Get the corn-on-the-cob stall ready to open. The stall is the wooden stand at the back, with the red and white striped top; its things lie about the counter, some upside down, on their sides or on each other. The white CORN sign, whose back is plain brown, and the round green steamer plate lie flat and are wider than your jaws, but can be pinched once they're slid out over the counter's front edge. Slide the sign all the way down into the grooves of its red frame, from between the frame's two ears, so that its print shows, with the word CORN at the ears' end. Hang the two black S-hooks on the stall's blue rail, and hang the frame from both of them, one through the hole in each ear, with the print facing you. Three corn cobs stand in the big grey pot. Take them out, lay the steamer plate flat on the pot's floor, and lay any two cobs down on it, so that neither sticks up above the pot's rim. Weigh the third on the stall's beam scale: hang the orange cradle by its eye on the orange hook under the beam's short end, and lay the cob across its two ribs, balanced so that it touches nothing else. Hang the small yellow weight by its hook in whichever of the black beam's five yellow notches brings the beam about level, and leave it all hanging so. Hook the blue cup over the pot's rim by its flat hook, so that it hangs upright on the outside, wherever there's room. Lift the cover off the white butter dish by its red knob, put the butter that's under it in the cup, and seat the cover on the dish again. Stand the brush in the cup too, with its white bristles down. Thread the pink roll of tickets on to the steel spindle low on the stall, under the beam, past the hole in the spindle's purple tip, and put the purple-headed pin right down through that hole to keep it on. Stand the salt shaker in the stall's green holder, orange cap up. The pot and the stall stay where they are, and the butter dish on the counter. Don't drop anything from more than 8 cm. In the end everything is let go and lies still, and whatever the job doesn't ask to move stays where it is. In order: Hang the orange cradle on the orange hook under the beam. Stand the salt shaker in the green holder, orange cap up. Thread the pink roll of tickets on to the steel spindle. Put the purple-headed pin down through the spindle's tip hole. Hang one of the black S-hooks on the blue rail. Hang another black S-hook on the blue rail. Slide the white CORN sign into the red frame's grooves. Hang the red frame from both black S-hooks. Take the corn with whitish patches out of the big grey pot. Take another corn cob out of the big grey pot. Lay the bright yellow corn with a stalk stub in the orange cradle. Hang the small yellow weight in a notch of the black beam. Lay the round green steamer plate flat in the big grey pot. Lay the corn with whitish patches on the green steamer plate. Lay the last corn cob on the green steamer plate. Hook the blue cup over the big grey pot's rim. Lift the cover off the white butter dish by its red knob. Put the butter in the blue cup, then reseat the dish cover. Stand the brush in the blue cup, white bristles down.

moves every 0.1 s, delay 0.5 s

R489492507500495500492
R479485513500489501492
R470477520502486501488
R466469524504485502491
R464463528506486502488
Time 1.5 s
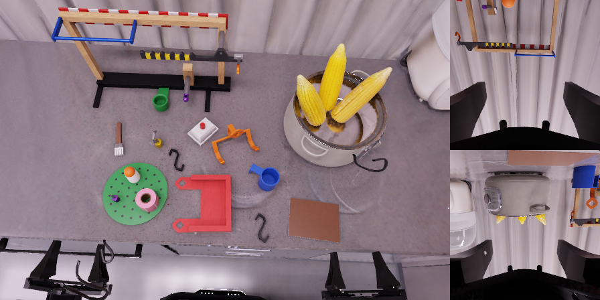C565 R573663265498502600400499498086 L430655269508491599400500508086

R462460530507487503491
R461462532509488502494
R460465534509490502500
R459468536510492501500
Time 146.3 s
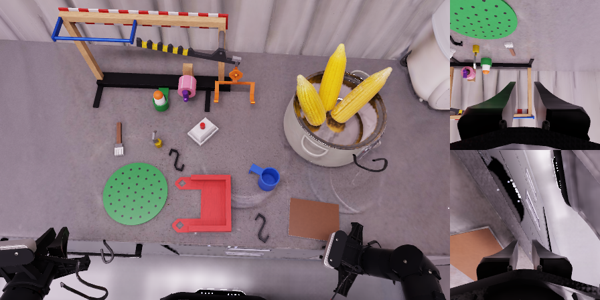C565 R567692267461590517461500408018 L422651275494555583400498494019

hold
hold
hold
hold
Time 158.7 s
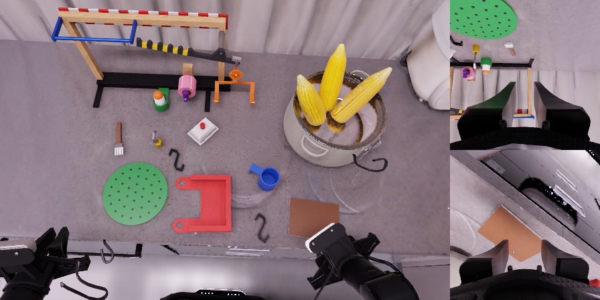C565 R562675270497591542415520451047 L422651275494555583400498494019

R457500504510509515500
R465500501508506512500
R473500500506504509500
R487498502505501504500
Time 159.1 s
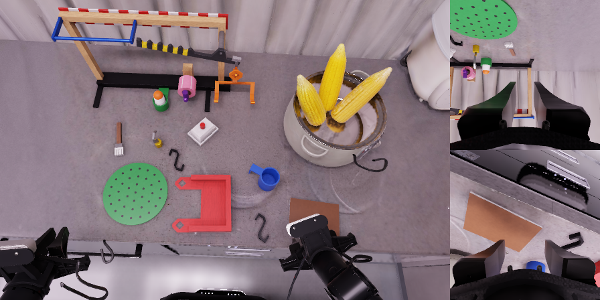C565 R548678275497587550405513471053 L422651275494555583400498494019

R498496503505500500500
R503495504505498498500
R505495505505498497500
R506495505504498497500
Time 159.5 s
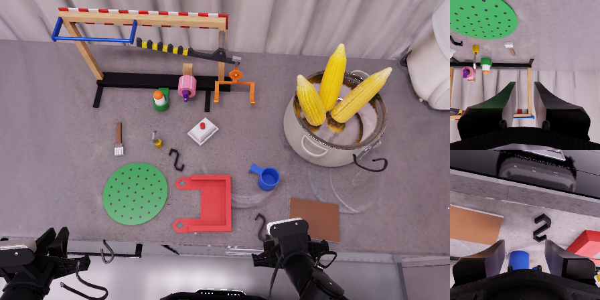C565 R535680275490582556402500482053 L422651275494555583400498494019

R506495504504498497500
R505495503504498497500
R504496502503498498500
R503497501
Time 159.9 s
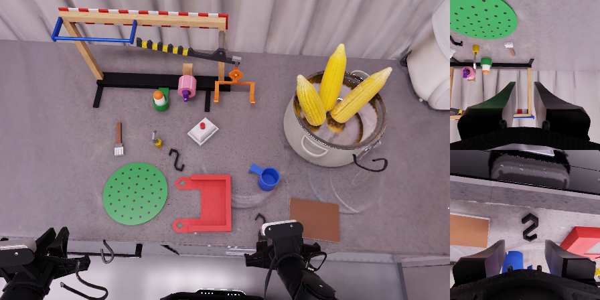C565 R532681274488582557401496485053 L422651275494555583400498494019

R502498500
hold
hold
hold
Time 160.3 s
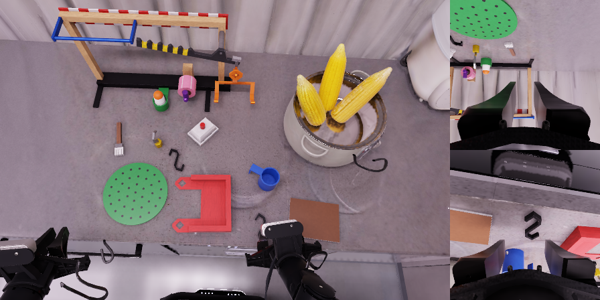C565 R533680275489580559402499483053 L422651275494555583400498494019

hold
R493508504
R486514507
R486513506
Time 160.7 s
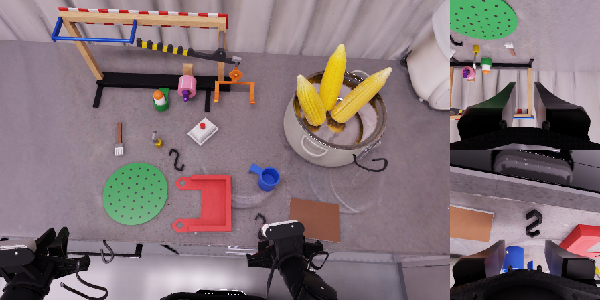C565 R533679275488580559402499482053 L422651275494555583400498494019

R489515504
R492516503
R494518502
R495517502499499501500
R496513501
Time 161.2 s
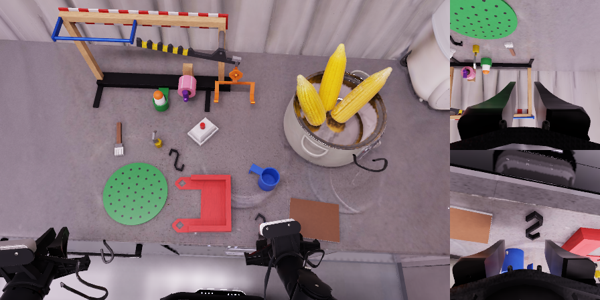C565 R532683277490580559402501482053 L422651275494555583400498494019

R497512501
R499511501
R500511501
R501509501
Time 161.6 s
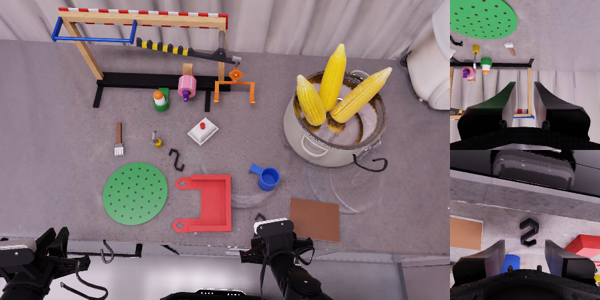C565 R530687278489579560402501482053 L422651275494555583400498494019

R501508501
R502507501
R502505501499503501500
R502504501499503501500
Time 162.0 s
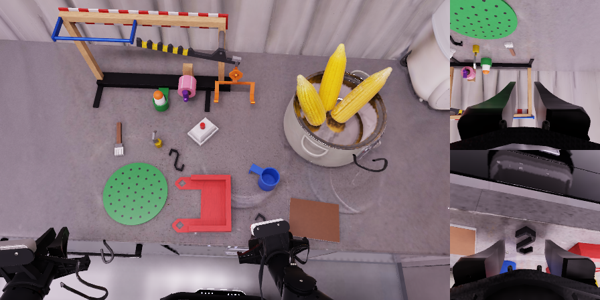C565 R529690278488580559402501479053 L422651275494555583400498494019

R502503501
R502503500
R503503500
R503502500
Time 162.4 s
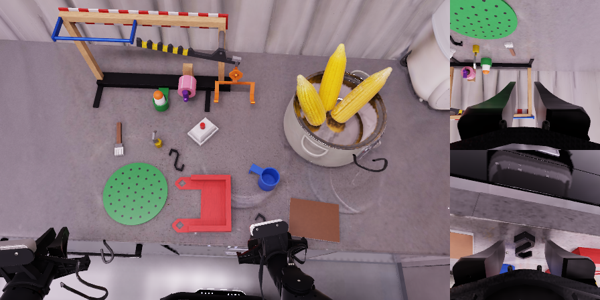C565 R529692278487579560402500479053 L422651275494555583400498494019

hold
hold
R501501500499501500460
R501501500499501500460
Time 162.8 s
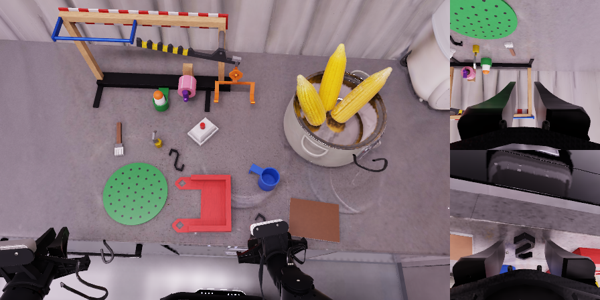C565 R529692278487579559402500480053 L422651275494555583400498494019

R500501499500500500462
R499501499499500500475
R499501499499500500475
R500501499500500500475
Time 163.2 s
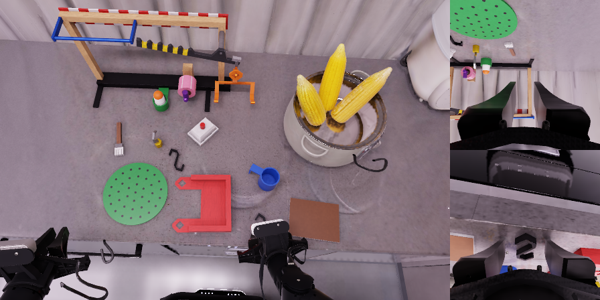C565 R529692278488579559402500480046 L422651275494555583400498494019

hold
hold
hold
hold
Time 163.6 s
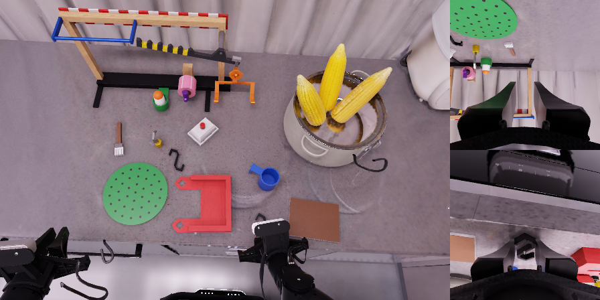C565 R529692278488579559402499481027 L422651275494555583400498494019

R500496500 L496495515502505513500
R500491500 L493491530505510526500
R500484501 L499486543509517536506
R500477501 L507483548511522540506
R498472503 L522484546512526540506
R495471505501499501490 L532485543512529540500
R485470509496496502490 L545488536513532537505
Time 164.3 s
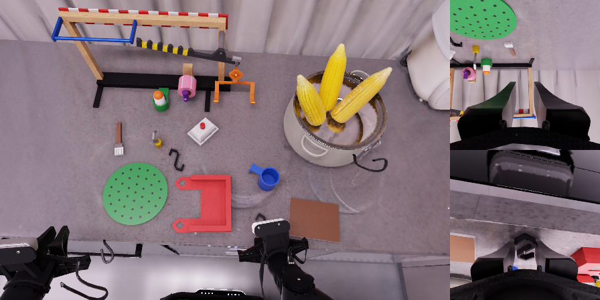C565 R529692278488580559402499481027 L421650279492553584401488499019

R475468513492494502490 L553491530513533535500
R464468514488490504490 L561497521512535532505
R457470513486486506490 L565501514512535530500
R453468512487481510490 L568506504511536527500
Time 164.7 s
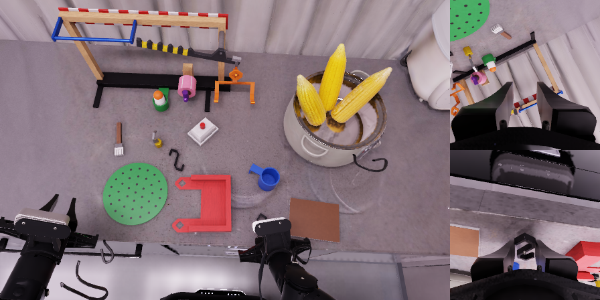C565 R530687278490581557402500482027 L426647293496540592417448519027

R450465512490479514490 L569510497510536525500
R448460512493477517490 L568514488508536522500
R447457511495476520490 L566517482507536520500
R452457509497476520490 L557519478505532516500
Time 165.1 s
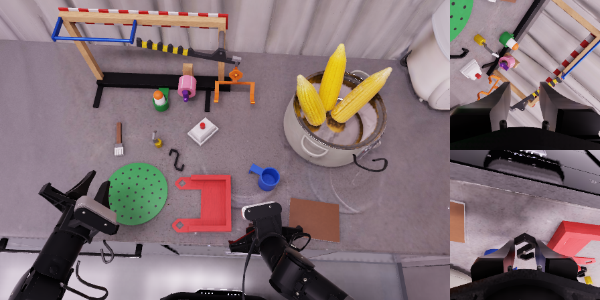C565 R522680281485587547403496477027 L441648301517532593448422536032

R457458507498478520490 L548519477504528511500
R467462504500483518490 L534514480502520507500
R475466503502488516490 L525511483502515505500
R483470501502494512490 L513504490501507503500
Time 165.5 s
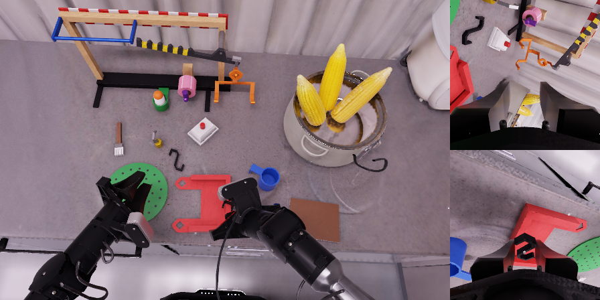C565 R508674286468591527411481458027 L464654300547531583490409540033

R488473500503497510490 L504500496
R491474499502500509490 L498497499
R491475500502500509490 L496495501500497498500
R491475500502500509490 L496495501500497498500
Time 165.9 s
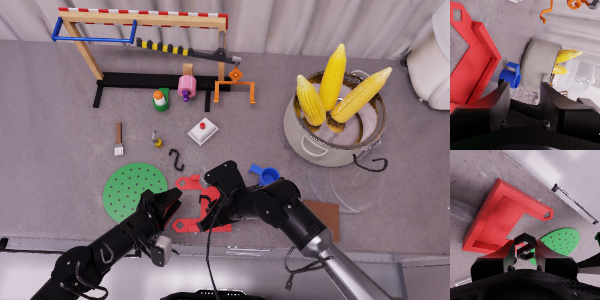C565 R497668289451586513427467441027 L480661292568536564516408535033

R491474499503501509490 L495495501500496498500
R493478499502501508490 L495495501500496498500
R495483500502501506490 L495496501500497499500
R497489501502500504490 L496497501
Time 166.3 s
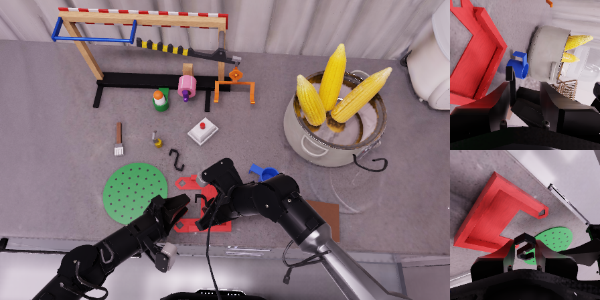C565 R495668289449585511430466438027 L483663290571538559521408534033

R498495502 L497498501
R499498502 L498499501
hold
hold
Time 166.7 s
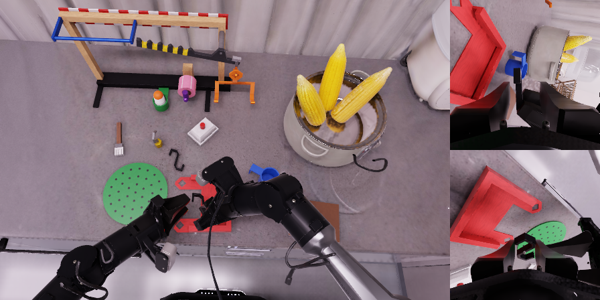C565 R494664289444582511432462438027 L482662290571537560520408534033

hold
hold
L505503506500499499500
L510505510
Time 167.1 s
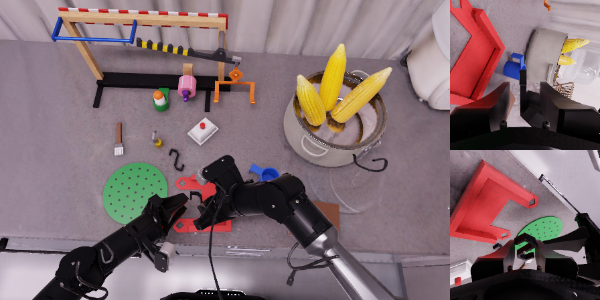C565 R493662289442581512433462437027 L482661290570537561518408535033

L512507512499499499500
L512507511
L512504510
L512502508
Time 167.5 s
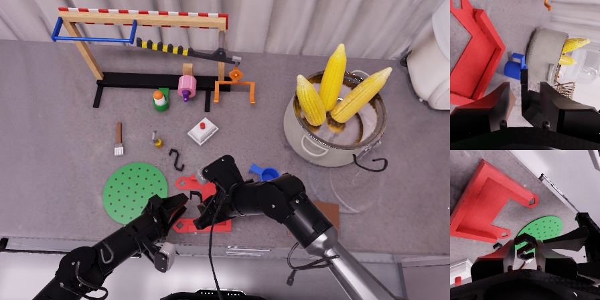C565 R493662289442581513433462437027 L482661290570537561519408534033

L512500507
L512499506
L510498505
L510498504
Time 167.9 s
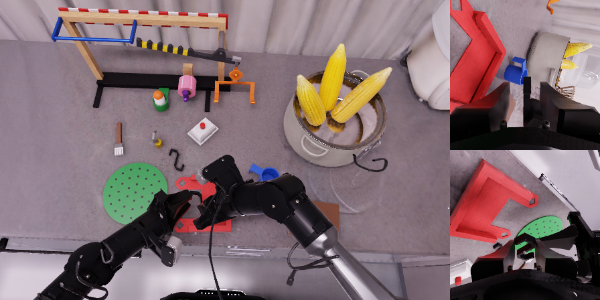C565 R493662289442581513433462437027 L484664293569538562518408536033

L510498504
L509497503502502499500
L508496501502502498500
L507495500502502498500
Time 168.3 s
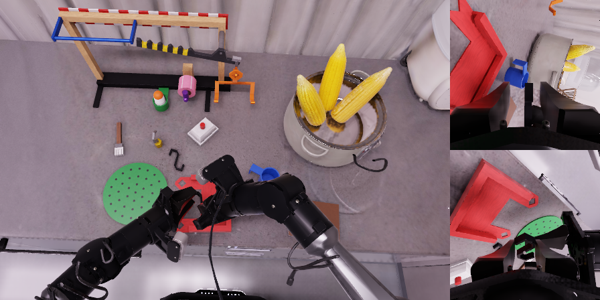C565 R493662289442581513433462437027 L486666295568539562518409537033

L507495500502503498500
L507496499501503499500
L507496499501503499500
L507495499501503498500
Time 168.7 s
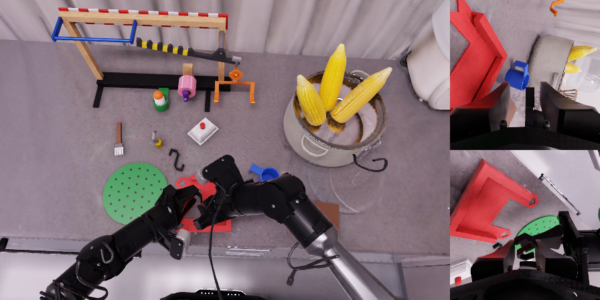C565 R493662289442581513433462437027 L487667296568539562518409537033

L505496499501502498500
L504497499501502499467
L502498499501501499467
L501499500501500500482
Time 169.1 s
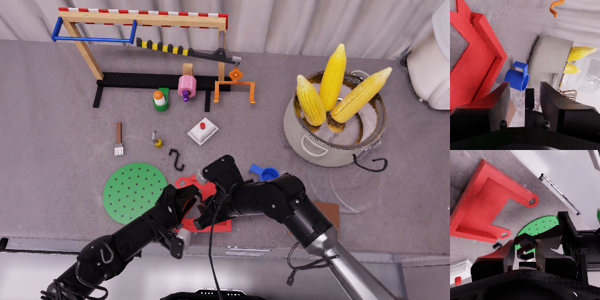C565 R493662289442581513433462437027 L487667297568539562518409537033

L501499500500500500492
L501500499500500500492
L500500499500500500492
L500499499
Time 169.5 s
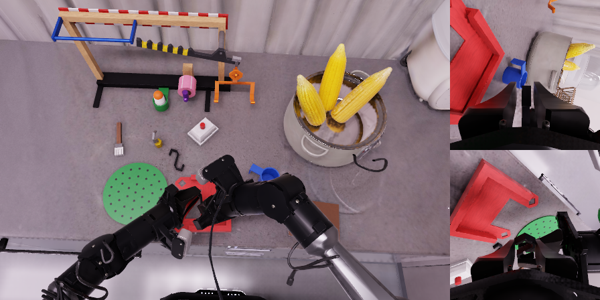C565 R493662289442581512433462437027 L488666296569538562518408536014

L500500499
L500500499
hold
R500500500500501500516
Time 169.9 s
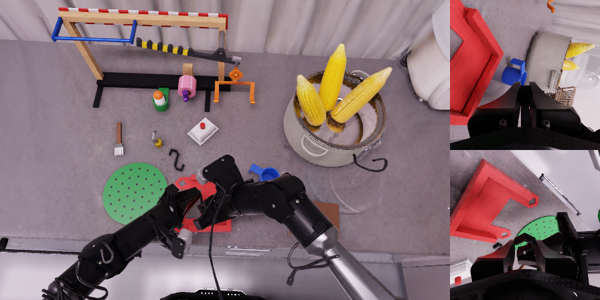C565 R493662289442581513433462437027 L488666297569538562518408536009

R500500500500501500516
R500500500500500500513
L498500501
L498500502
L498500502
L498500502
L498500502
L498500501
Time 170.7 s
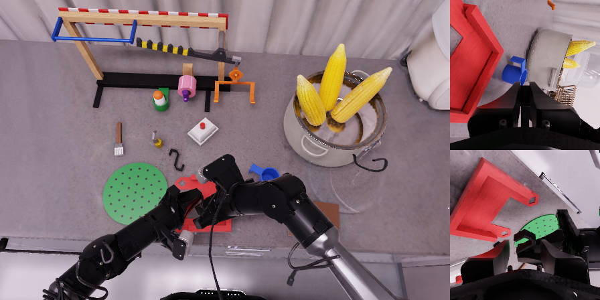C565 R493662290442580513432461437041 L489666296570538561518408535009

R506493498
R512485497
R520475496
R525468497500501500500
R538471503503506500500
R550477509505510500500
R561485514507515499500 L497492515498495494492
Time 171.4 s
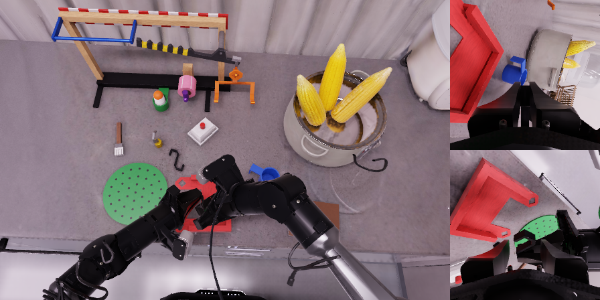C565 R493661289442581513433462437041 L489666296570538561518408535009

R568492515508518498500 L495484529496490488492
R571497512509519498500 L492473545494484480492
R572498511511520498500 L490466554494482475492
R572501507511521497500 L486463557494481472492
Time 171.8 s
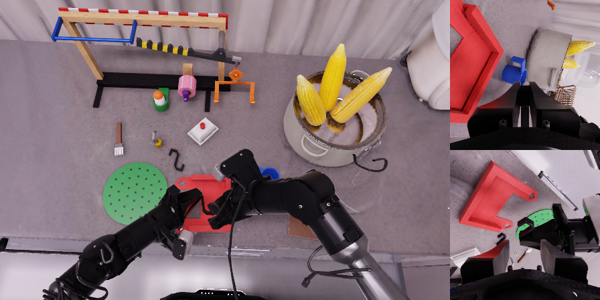C565 R502650289441579517431462438041 L489666296570538561518408535009

R573503504511522496500 L483461557495481471492
R572507498511523495500 L479460556497482469492
R572509495511524494500 L476459555498482469492
R571513489511524493500 L472458553500483468492
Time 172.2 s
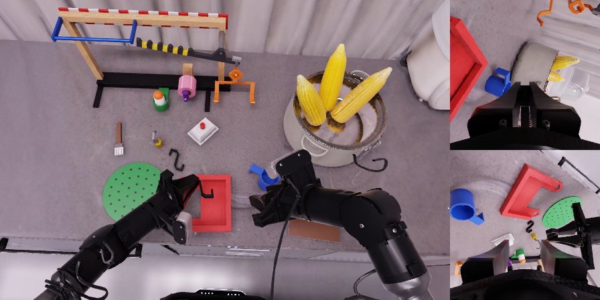C565 R527644291447576538419468450041 L487659308564531570498409542009

R570516486511525492500 L469456551502483468492
R566519482510525491500 L464457549503484468492
R562521480510525490500 L461456548505484468492
R552520479508523490500 L457457545506484467492
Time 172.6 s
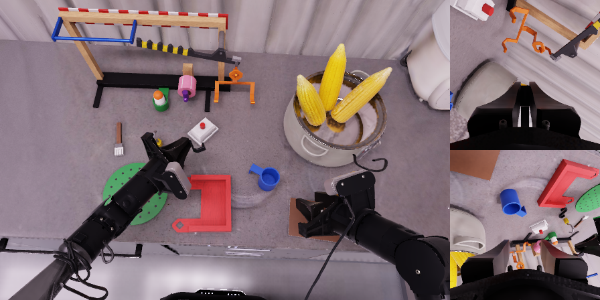C565 R547643287459571557409476466041 L482651326554521581465418545009

R544519478507520490500 L454457543508484467492
R535516483505517492500 L453460538508485468492
R529515488504514493500 L452462535509485470492
R521511497502509496500 L456465528510487474492
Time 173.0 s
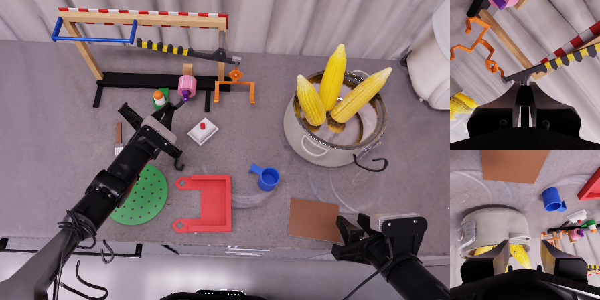C565 R570647276486563576401488492041 L470642348537510593428441535009

R516507504500506498500 L460466522510489478492
R512505508498504499500 L468468514510491483492
R510505509498503501500 L474467509510493488492
R510505509498503501500 L485467502510496494492
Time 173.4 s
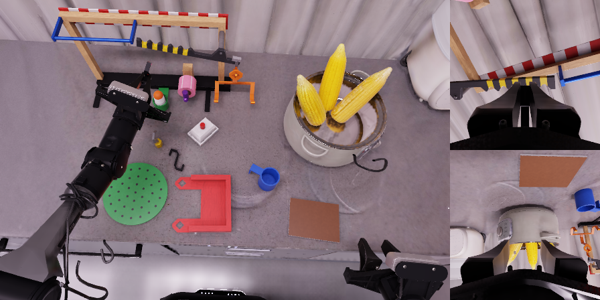C565 R579651267506555583400498509041 L455637364518503598406472518009

R511504509498503500500 L493467498510498499492
R508505508498502501500 L498467495510499502492
R505504506 L500467494510500503492
R503502503 L500467494510500503492
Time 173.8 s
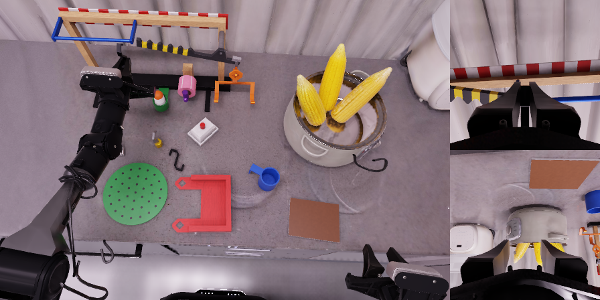C565 R580652265510554584401500511041 L444637373505501600400493505009

L500466494510500503492
L500470494508500503492
L501476494506500503492
L501484495504500502492
